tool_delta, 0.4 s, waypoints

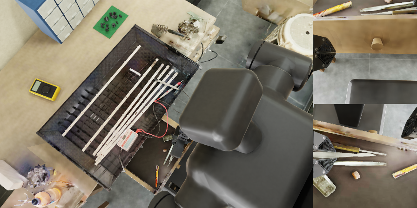R 107 1219 91, -11 97 -23, -91 -1 41, 11. L 77 1264 -114, -48 82 32, 68 58 -46, 0. Camera 1173, 0 97 24, 100 0 0

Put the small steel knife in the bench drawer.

R520501476500499500489 L500500500500500500500
